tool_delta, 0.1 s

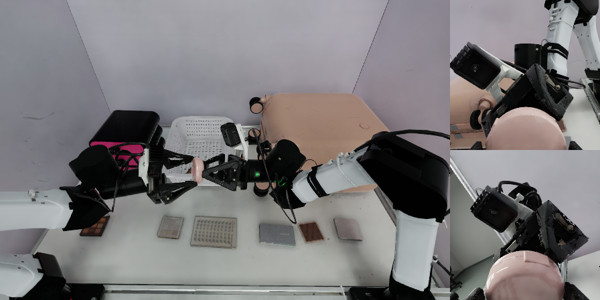R -49 385 359, -94 -24 -22, -32 52 79, 57. L -78 380 353, 98 -9 16, 17 26 -95, 58. Camera 682, 0 67 75, 100 0 0

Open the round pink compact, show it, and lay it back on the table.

R500500500500500500486 L500500500500500500496
